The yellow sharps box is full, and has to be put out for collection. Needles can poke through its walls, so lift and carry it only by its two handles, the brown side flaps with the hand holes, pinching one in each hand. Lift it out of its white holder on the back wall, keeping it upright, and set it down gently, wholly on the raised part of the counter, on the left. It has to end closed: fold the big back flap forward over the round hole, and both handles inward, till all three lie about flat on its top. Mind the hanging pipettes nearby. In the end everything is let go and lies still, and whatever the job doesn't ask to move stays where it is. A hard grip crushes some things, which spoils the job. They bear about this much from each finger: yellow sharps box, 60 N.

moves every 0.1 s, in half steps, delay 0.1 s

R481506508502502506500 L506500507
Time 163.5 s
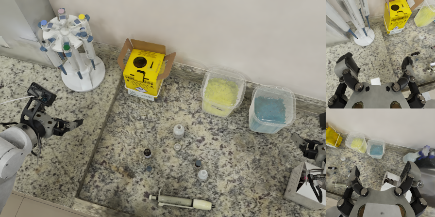C567 R598713321501559581600499500121e602721208 L428735349543555572586499449120e373746247

R463510515503504510500 L512500511501498498500
R444518523502504514487 L517498516501496498487
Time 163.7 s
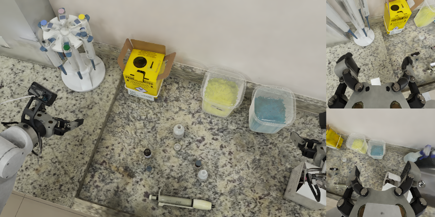C567 R595713323500558581600503498121e601722209 L429735350542555572587499450120e373746248

R435520528503504516487e494504514 L522500518501496496487e484480517
R433520528503502516492e495502512 L524498518501498496492e482476516
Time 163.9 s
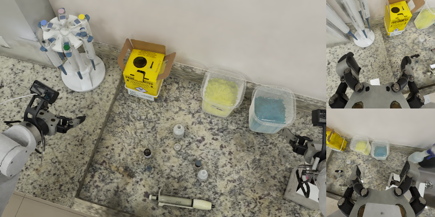C567 R589715326498557582599510495110e600723211 L431734352543553573587497451109e372745249

R437518525505504515490 L520504517500496500490
R433518528505504517491 L523500520501496498491
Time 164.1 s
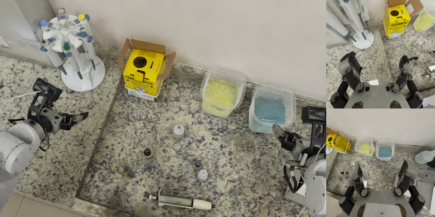C567 R583716328497555583599515493106e599724213 L433734354541553574588497453105e372744251

R431522527503502516494 L525498520501498496495
R433522526503504516490 L522498518501496496490
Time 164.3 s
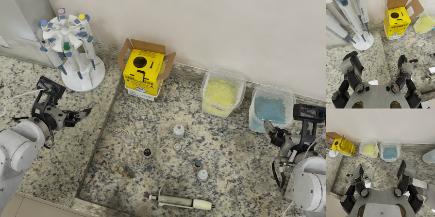C567 R575719332495554584597523492098e597727216 L436734357541552575589496454098e373744254

R431520529503504518491 L523500520501496496491e504494520
R431522527503504518494 L524500518501498496494e504492520
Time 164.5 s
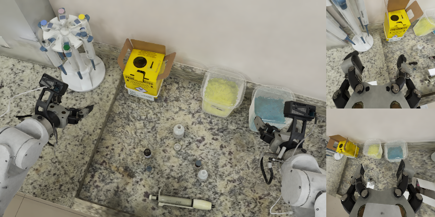C567 R570720334493553585596528490092e595729219 L438734358541551576589495455092e373743255

R433522526505504517490 L520500519501496498490
R431522527503504518491 L523498520501496498491
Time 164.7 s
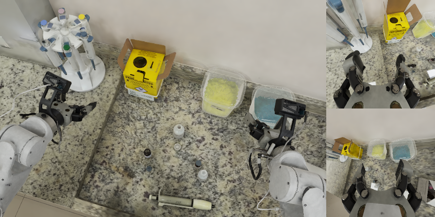C567 R563722337492550586593534489088e592732222 L439734360540550577590494457087e374743257

R431522527503504516495 L524500518501498498494
R433520526503504516490 L523498520501496496490
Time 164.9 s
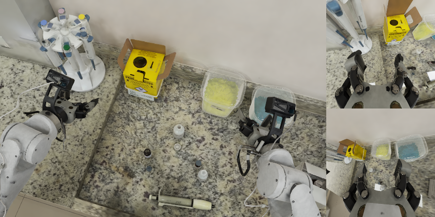C567 R556724340491549587591540488083e588735225 L442734362540550577590494457082e376743259

R433524526503504518490 L525500520501496496491
R435522528503504518494 L525498520501496496494
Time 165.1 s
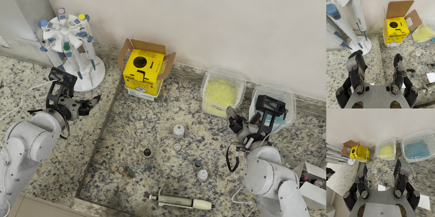C567 R550725343489546588588545487075e584738228 L444733364539549578591493459074e378744261

R433524528503506518490 L524500518501496496490
R433524528503506518491e433542526 L525498520501498496491
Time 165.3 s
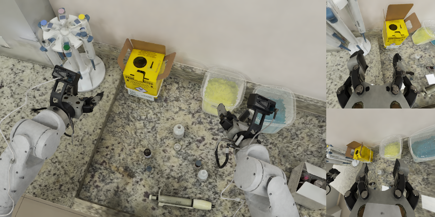C567 R542728346489544589584552485068e577743231 L447733366539548579591491460068e380744263

R432526524501504518495e428544524 L524500518501498498495
R435524526502504520490 L523498520501496498490
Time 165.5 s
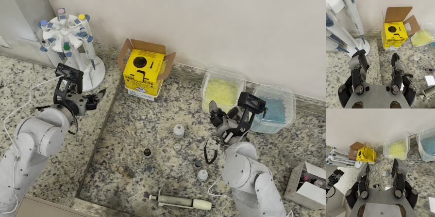C567 R537729348488543590581556484066e572746233 L448733368538547580592491461065e382744265

R433522528504506520491 L525500520501496496490
R435522528503506518494 L522498518501496496494
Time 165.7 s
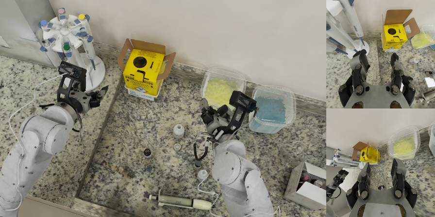C567 R530731352487540591577562484058e565749235 L450733370538546580592490463057e384745266

R433524526501504518490 L524500518501496496490
R433524526501504518491e409530508 L525498520501496496491
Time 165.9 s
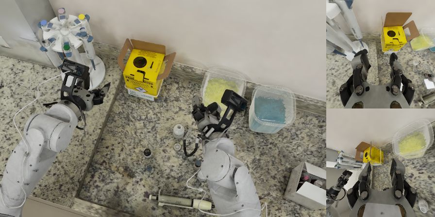C567 R524732354486538592572567483053e557752236 L452733372537545581593489464053e386745268

R435524526501506518494e403528504 L524500518499498498495
R438524523501506518490 L522498518501498498490
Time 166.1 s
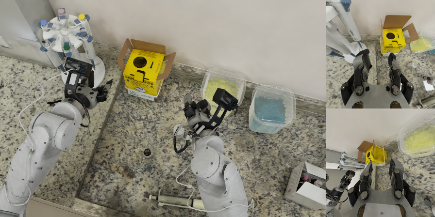C567 R517734357486536592568572482048e549754237 L455733374537545581593488465048e389745270

R447520520502504514491 L520498517501496496490
R455518517501502512495 L516500512499498498494
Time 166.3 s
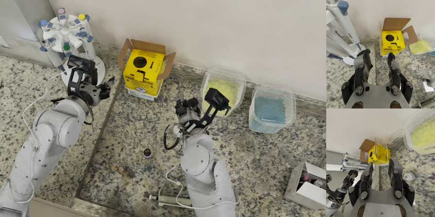C567 R512736359486534593564575482040e542756237 L456733376536544582593487466039e390745271

R465514515501502510500e443506496 L514500511501498498500
R472512510500502508500e449504496 L511500509
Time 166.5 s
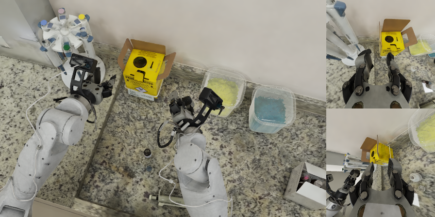C567 R508737361486533594561577482040e536756237 L458732377536543583593486467039e392745272

R483510505498502507500 L507502504
R487508506499502504495 L506500505
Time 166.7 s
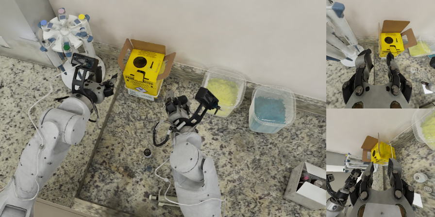C567 R506738362485533593559579482040e533756237 L458732377536543583593486467039e393745272

R488506508501502504495 L506500505
R485508505499500504500 L507500504
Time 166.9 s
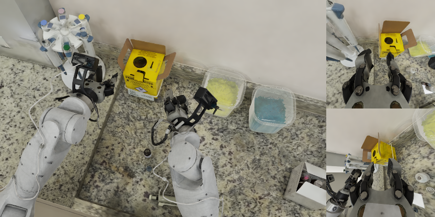C567 R505738363486532594558579482036e531756237 L459732378536543583593486467039e393745272

R487508504499500504500 L506500505
R487506506501502504500 L505500503499498498500
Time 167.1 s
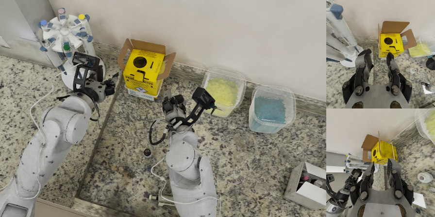C567 R503738363486531594557580482035e529756237 L459732378536543583593486467039e393745273

R487506506 L505500503
R487506504499500504500 L507500504
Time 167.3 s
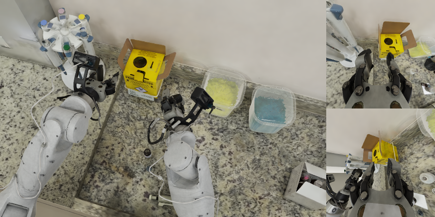C567 R502739364486531594556581482035e529756237 L460732378535543583594485468039e394745273

R492504502 L503500503
R498504501
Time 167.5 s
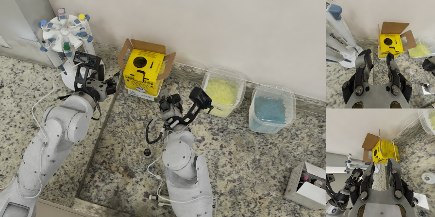C567 R501739364485531594555581482035e528756237 L460732379535543583594485468039e394745273

hold
hold
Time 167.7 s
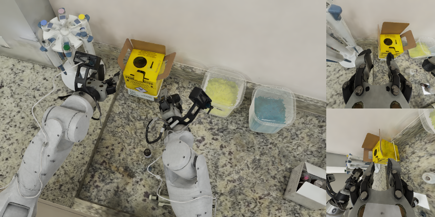C567 R502739364485531594555581482035e527756237 L460732379535543583594485468039e395745274

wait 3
R495508512 L506506513
R490514524 L510512526500498500500
R492518542500498500500 L516520541
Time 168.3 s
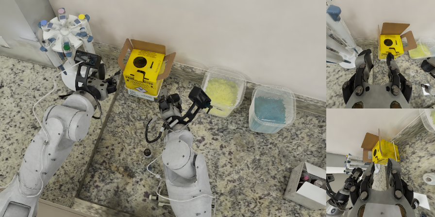C567 R501741366485531594555582482035e527755238 L461733381535543583594485469039e396745275

R496514556 L521522550
R503512558 L519522551
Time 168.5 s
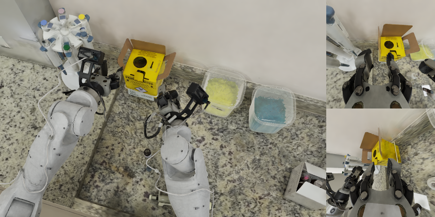C567 R500743372484531594555582482035e526752240 L463736386535543583594485469039e399744277

R500506550e515466537 L517518545
R501504539e522472531 L514512533
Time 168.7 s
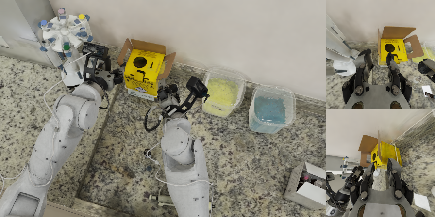C567 R499744377484531594554582482035e527749244 L465738391535543583594485469039e402743279

R505504532 L512510526500498500492
R505504525 L509508522500500500492
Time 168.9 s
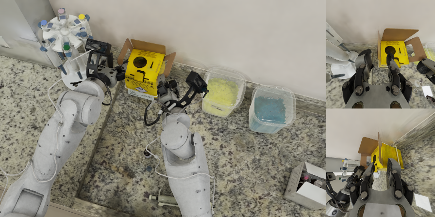C567 R500745380484531594555582482035e528747247 L466739394534543584594485469036e404742280

R504504522 L510508518500500500495
R501500518 L506504515
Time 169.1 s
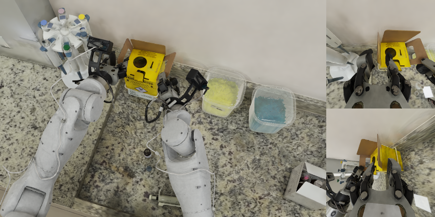C567 R500746382484531594555582482035e528745248 L466739396534543584594485469031e405742281

R503500516e515484514 L507504510
R502500514e519486513 L505504511
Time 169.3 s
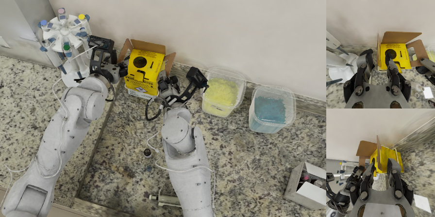C567 R500746384484531594554582482035e529744249 L467740397534543584594485470031e406741282

R508504512501500496490 L504504507500500500493
R507506508499500498490 L506502505500500500493
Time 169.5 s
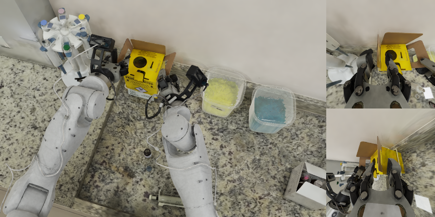C567 R500746385484531594555582482032e530743250 L468740398534543584594485470028e407741282

R508506506500500500494 L505502503
R506502505500500500474 L502500501500502500475
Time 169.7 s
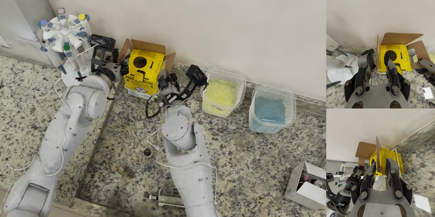C567 R500747386484531594555582482026e530742251 L468740398534543584594485470025e407741282

R505500503499500498475 L501500502500502500476
R504498501502500499488 L500500500500500500489
